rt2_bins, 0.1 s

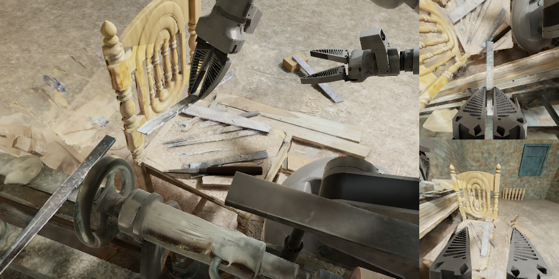R 338 -274 287, 93 -3 -36, -3 -100 1, 119. L 550 64 415, 24 41 -88, -91 41 -6, 19. Camera 316 634 981, 22 -60 -77, -94 -34 0

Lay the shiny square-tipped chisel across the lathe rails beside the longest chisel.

0 128 128 128 128 128 128 2 128 128 128 128 128 128 255
